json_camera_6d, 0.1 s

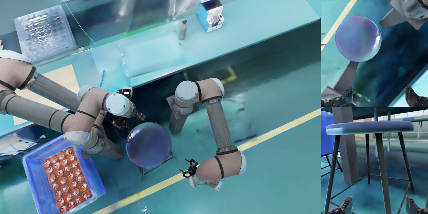R 176 462 1594, -81 -35 47, 53 -78 32, 88. L -141 24 1015, 5 11 99, -87 -48 10, 88. Camera 1962, 0 -32 -95
{"right": {"position": [0.176, 0.462, 1.594], "rotation": [-0.257, -0.510, -0.821, 0.532, -0.784, 0.320], "gripper": 0.088}, "left": {"position": [-0.141, 0.024, 1.015], "rotation": [-0.489, 0.869, -0.070, -0.871, -0.482, 0.100], "gripper": 0.088}}

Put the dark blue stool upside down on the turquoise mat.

{"right": {"position": [0.176, 0.462, 1.594], "rotation": [-0.256, -0.510, -0.821, 0.532, -0.783, 0.321], "gripper": 0.087}, "left": {"position": [-0.137, 0.099, 1.014], "rotation": [-0.614, 0.789, -0.027, -0.787, -0.609, 0.099], "gripper": 0.088}}
